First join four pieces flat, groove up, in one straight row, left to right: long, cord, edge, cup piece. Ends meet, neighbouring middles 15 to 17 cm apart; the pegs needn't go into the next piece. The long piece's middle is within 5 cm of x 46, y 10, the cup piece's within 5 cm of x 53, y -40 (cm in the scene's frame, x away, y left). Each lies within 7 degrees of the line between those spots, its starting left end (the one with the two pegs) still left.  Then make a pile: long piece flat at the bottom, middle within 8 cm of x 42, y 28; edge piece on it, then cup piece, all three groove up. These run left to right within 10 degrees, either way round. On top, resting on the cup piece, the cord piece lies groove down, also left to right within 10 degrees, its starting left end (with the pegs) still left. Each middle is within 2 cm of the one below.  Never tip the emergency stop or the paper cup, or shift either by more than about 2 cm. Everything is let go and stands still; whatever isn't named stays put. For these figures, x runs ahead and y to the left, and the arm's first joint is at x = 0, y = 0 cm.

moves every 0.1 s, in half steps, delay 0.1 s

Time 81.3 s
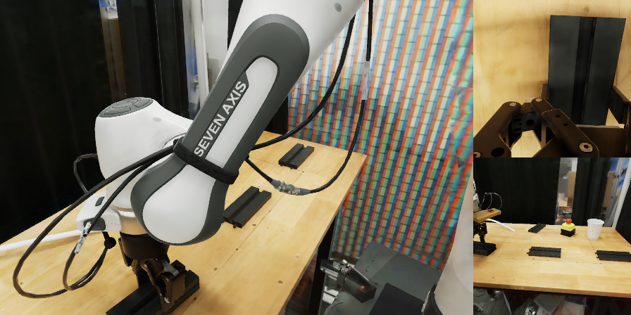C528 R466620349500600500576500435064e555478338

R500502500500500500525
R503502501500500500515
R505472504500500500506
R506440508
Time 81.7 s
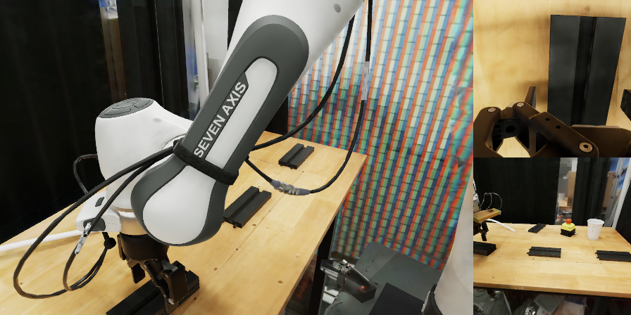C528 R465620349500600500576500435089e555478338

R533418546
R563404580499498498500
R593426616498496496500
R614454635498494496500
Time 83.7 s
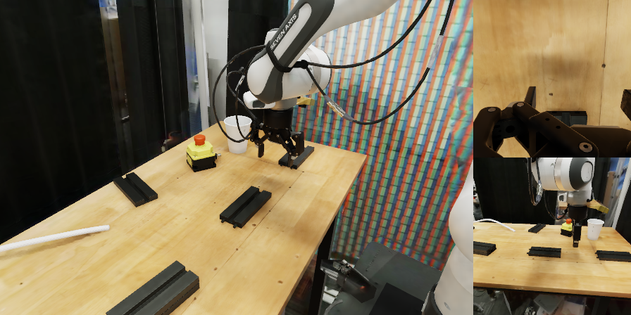C528 R530608451501600504581501442089e571478358

R577508647492492502500
R575508646492492502500
R564514634492492502500
R555520620493494504500
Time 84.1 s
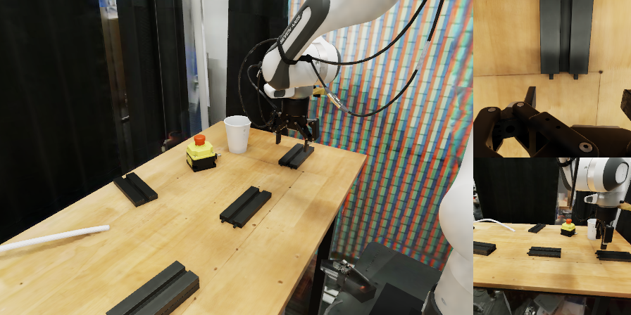C528 R546609476502600503583500444089e571486372

R535524590493494504500
R521526568493494504500
R501518538493494504500
R490508516494496505500
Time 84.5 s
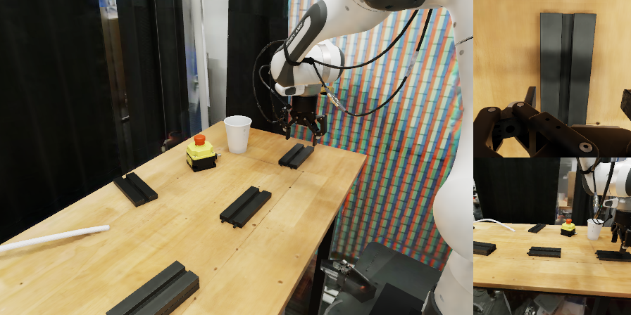C528 R553613488503600503583499444089e571492381

R484498504494496505500
R485492497494496505500
R485490492494496505500
R487492491494496505500
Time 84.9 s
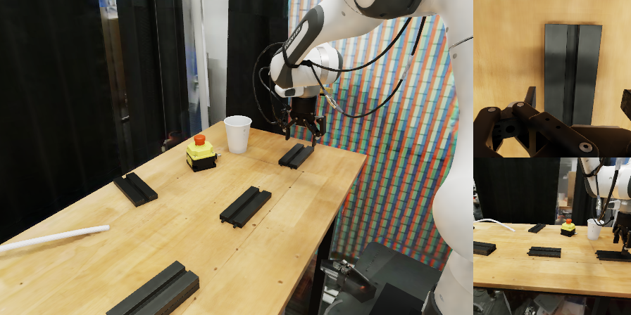C528 R554614490503600503583499445089e570495383

R488494490494496505500
R487494488494496505500
R487494488494496505500
R487494488494498505500
R487494488494498505500
R488494490494498505500
R488494490494498505500
R487518493494498505500
R489542497494498505500
R487558497494498505500
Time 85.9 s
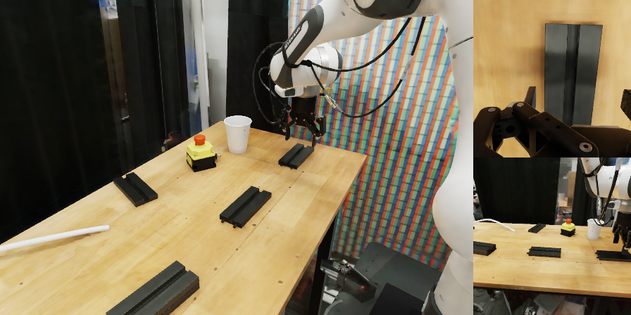C528 R554615490503600502583499445089e570495384

R487564502496498506500
R487554505499496507500
R486540507499496507500
R485520506499496507500
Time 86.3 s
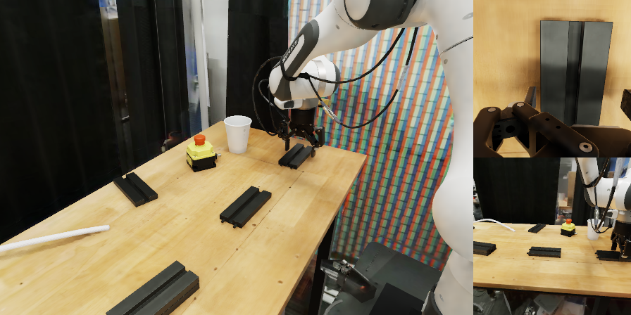C528 R554625490503600500583497445089e569499387

R485504506499498507500
R485492506501498506460
R486484503501498506460
R487486502499498507460
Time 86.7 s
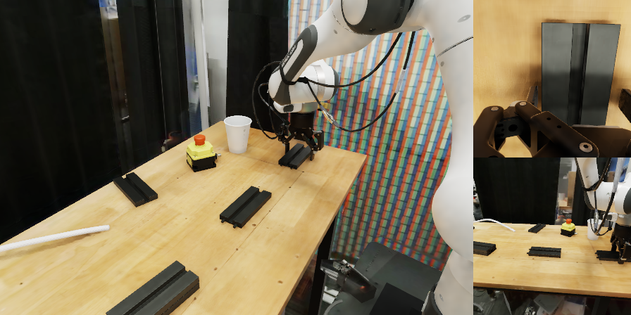C528 R554626490503600501583498445080e569500388

R489490497498498505470
R493466490496498506480
R492436488496498506481
R490416489496496506481
